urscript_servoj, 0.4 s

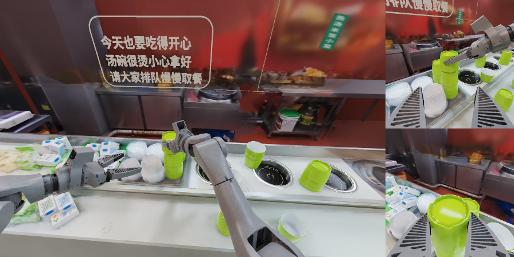R joints -33 14 -24 -98 -13 -59 10, 701 128 248, 76 42 -50, 49 -87 2, 90. L joints 73 31 -30 -119 -20 31 -56, 528 279 266, 71 -59 -38, -64 -77 0, 119. Base. Camera 59 23 734, 84 -1 -54, -1 -100 0
servoj([-0.5782, 0.2522, -0.4191, -1.7152, -0.2293, -1.0285, 0.1678]) # right
rq_move(65) # right
servoj([1.2657, 0.5348, -0.5227, -2.0729, -0.3432, 0.5449, -0.9724]) # left
rq_move(3) # left
set_base([0.000, 0.000, 0.0000])

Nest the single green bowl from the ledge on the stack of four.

servoj([-0.5932, 0.2534, -0.4081, -1.6759, -0.2133, -0.9684, 0.1553]) # right
rq_move(95) # right
rq_move(1) # left
set_base([0.000, 0.000, 0.0001])
